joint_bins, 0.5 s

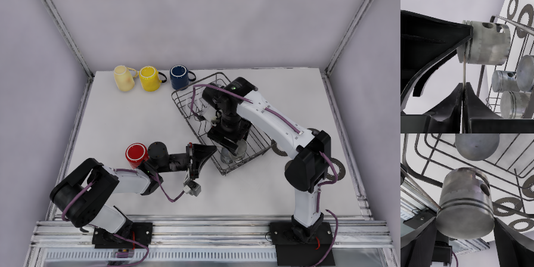R joints 42 111 112 -91 0 -14, 246 -91 190, 0 0 -100, 84 -55 0, 59. L joints -39 86 21 64 46 83, 230 -12 185, 8 -100 -1, -14 0 -99, 2. Camera -156 7 954, 51 3 -86, 0 -100 -3

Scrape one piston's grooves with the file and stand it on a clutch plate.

134 128 128 128 128 61 54 131 128 128 128 128 127 0
